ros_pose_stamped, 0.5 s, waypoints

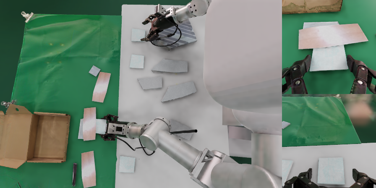R 319 -426 41, 70 1 -72, 1 -100 0, 96. L 485 121 14, 70 -1 -71, -2 -100 -1, 78. Camera 279 105 990, 2 -18 -98, -100 -9 0
right_pose: {position: {x: 0.3189, y: -0.4264, z: 0.0410}, orientation: {x: -0.926, y: -0.002, z: -0.377, w: 0.002}}
right_gripper: {position: 0.0964}
left_pose: {position: {x: 0.4852, y: 0.1215, z: 0.0138}, orientation: {x: 0.925, y: -0.010, z: 0.379, w: 0.001}}
left_gripper: {position: 0.0777}

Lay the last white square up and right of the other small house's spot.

right_pose: {position: {x: 0.3189, y: -0.4266, z: 0.0409}, orientation: {x: -0.926, y: -0.003, z: -0.377, w: 0.002}}
right_gripper: {position: 0.0974}
left_pose: {position: {x: 0.4692, y: 0.1219, z: 0.0341}, orientation: {x: 0.969, y: -0.009, z: 0.245, w: 0.000}}
left_gripper: {position: 0.0646}
